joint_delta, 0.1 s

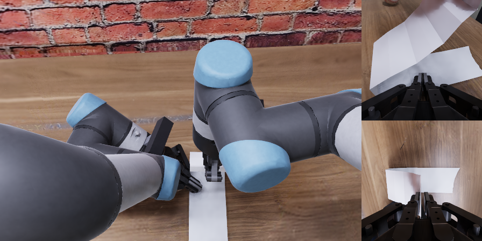R joints -172 -79 112 -127 -91 106, 507 -47 148, 8 -1 -100, -99 14 -8, 8. L joints -200 -48 102 -140 -142 94, 548 -21 22, -31 -73 -61, -92 39 0, 1. Camera 93 60 799, 63 -8 -77, -12 -99 0

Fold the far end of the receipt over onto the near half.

R503495521483499503492 L500500500500500500499
